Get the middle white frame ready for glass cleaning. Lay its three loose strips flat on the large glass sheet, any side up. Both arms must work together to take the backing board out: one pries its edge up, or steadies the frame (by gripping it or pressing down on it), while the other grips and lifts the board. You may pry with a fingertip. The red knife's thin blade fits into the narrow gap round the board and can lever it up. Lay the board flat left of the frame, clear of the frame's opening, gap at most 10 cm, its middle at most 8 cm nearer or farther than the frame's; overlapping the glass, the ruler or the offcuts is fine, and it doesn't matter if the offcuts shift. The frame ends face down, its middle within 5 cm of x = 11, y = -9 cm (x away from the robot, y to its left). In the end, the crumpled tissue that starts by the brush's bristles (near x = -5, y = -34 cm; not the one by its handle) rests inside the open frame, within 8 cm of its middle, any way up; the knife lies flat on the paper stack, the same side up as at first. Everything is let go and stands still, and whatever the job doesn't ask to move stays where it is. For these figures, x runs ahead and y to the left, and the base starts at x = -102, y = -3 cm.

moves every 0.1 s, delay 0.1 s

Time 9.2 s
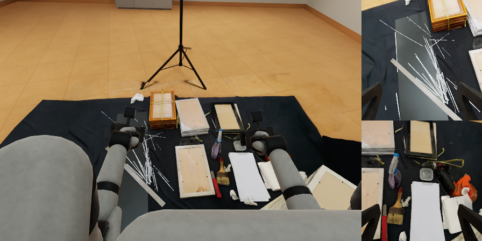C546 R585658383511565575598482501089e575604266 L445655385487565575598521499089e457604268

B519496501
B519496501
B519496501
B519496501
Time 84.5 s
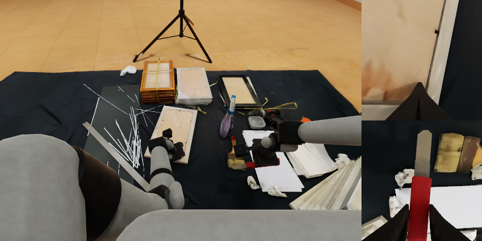C546 R576654342501600507501493600023e603539286 L504683372542578545586450507000e490598280

L525503490496502498500
L528504488496502497500
L529504487496503496500
L529504486496503496500
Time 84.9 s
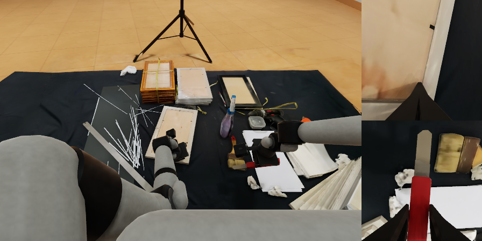C546 R576654342501600507501493600023e603539286 L508683371542580543587451507000e492597280

L528504486495503497500
L528504485495503497500
L527504485496503497500e503503495
L527504484496502497500e503504494
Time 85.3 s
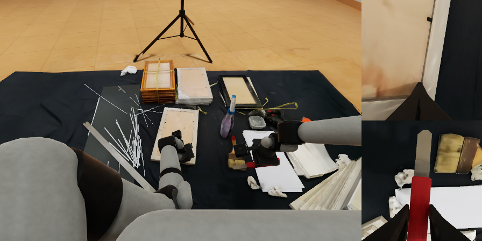C546 R576654342501600507501493600023e603539286 L515683368543581539587451506000e494597280

L526504484496502496500
L523504484496502496500
L525504482495502496500
L526505480495502496500
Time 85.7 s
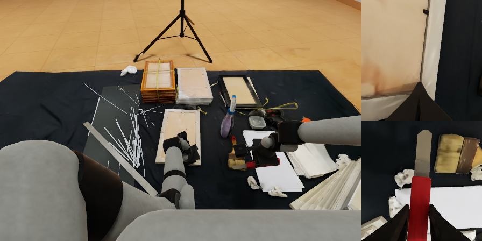C546 R576654342501600507501493600023e603539286 L521683365545582536587450506000e495598278

L526505480495502496500
L524505479495502496500
L523506478494503497500
L523506477495503497500e500506492
